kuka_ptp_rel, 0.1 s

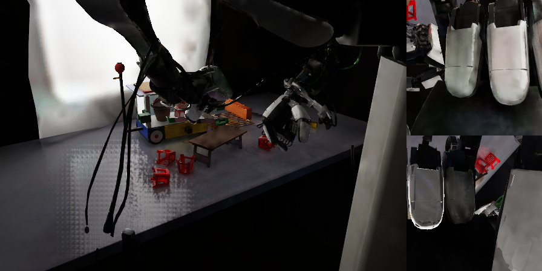R joints -48 -52 42 -63 9 47, 192 -73 65, -66 72 -23, -67 -42 61, 34, tips 41 100 68, 43 40 74, 27 74 5, 41 73 -7, 56 69 -19. L joints 43 -52 46 35 -37 90, 389 71 120, 16 -20 -97, 7 -97 21, 40, tips 34 -106 75, 36 -41 78, 19 -74 13, 33 -75 -3, 47 -74 -14. Camera -288 583 412, 73 -56 -38, -61 -79 0

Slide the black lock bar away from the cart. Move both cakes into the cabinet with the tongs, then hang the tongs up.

R: PTP_REL {A1 0.80, A2 -0.90, A3 -0.97, A4 1.76, A5 -3.53, A6 2.33}
R: GRIP(39.2)
L: PTP_REL {A1 1.37, A2 1.87, A3 -1.53, A4 -5.03, A5 -2.35, A6 1.57}
L: GRIP(44.1)
